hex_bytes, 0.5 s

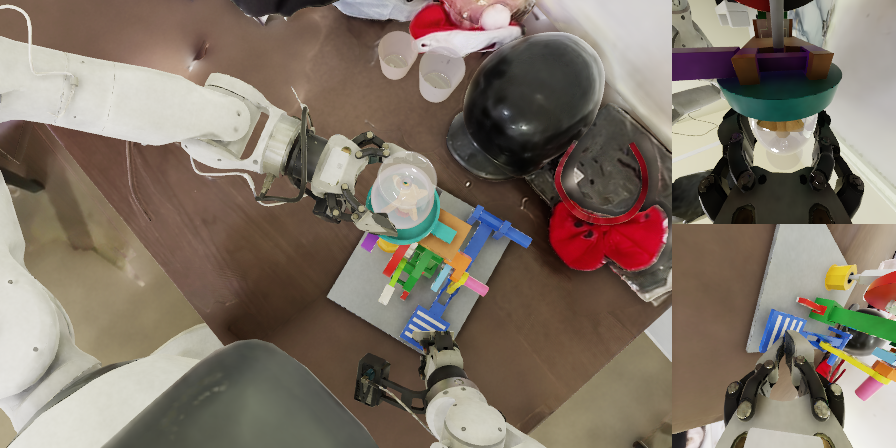R 139 1210 46, -12 80 59, 8 -59 81, 0. L 86 945 201, 92 -2 -39, 39 0 92, 78. Camera 1264, 0 98 17, 100 0 0

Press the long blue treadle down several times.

8B2AC24128077FD7EFFFF8008008008008008005FE
